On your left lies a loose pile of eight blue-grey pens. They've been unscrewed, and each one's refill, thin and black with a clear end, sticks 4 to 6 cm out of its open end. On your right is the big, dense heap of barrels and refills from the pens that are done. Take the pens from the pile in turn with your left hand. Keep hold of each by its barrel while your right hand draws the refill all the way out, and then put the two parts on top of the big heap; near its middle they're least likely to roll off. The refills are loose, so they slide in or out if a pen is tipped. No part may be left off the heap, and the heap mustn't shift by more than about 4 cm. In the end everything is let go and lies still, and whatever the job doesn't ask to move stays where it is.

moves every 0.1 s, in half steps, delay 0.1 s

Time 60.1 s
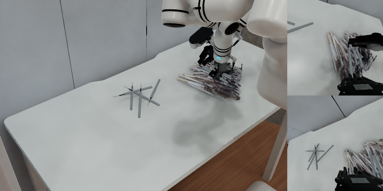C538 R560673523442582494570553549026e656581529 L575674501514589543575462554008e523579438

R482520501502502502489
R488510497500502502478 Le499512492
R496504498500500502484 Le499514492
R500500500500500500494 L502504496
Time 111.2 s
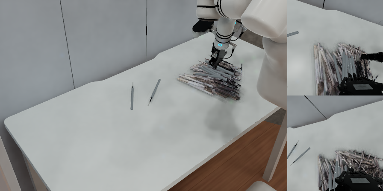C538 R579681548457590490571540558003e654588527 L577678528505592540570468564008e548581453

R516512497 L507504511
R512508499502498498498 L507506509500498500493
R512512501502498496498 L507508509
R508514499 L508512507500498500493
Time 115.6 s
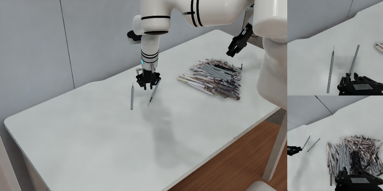C538 R592669535448583483566552554026e679583523 L503682493498594535599497513019e509575419

L471512482500504502500
L469514484500508502500
L468518478498504502500
L487514487
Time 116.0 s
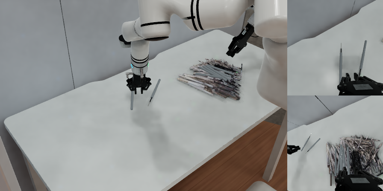C538 R592669535448583483566552554026e679583523 L496684489497594534600500509019e509578417

L491512491500504500500
L488512493500508502500
L489514491498506502500
L494512494498504500500
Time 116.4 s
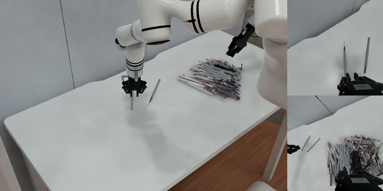C538 R592669535448583483566552554026e679583523 L493686488497594534600502505019e510579416

L496512496500504500500
L496512496500504502500
L494514496500506502500
L496510498500506502500
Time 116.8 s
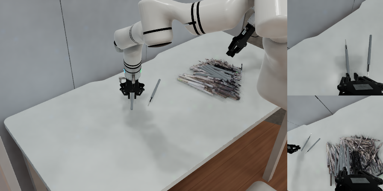C538 R592669535448583483566552554026e679583523 L491687487496594535600504500019e510581417

L502508496
L506504498
L506504498
L504504498
L504504498
L504502498
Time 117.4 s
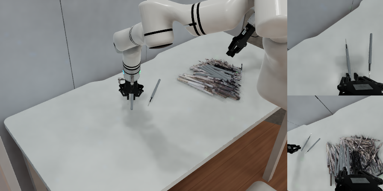C538 R592669535448583483566552554026e679583523 L491688487496594534600504500019e511582417

hold
hold
hold
hold
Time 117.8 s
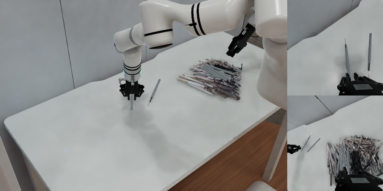C538 R592669535448583483566552554026e679583523 L491688487497594534600504500019e511582417

L498504506
L499506510
L505504512
L509506513
L505510512
